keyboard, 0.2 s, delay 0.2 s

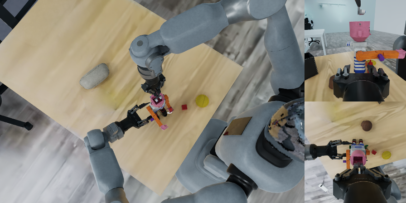R 5 1021 261, 13 97 -21, 82 1 57, 7. L -18 1193 243, 78 27 56, 58 1 -82, 54. Camera 1356, -1 97 22, 100 1 0

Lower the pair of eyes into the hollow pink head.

R> x7 L> d4 f1 w3
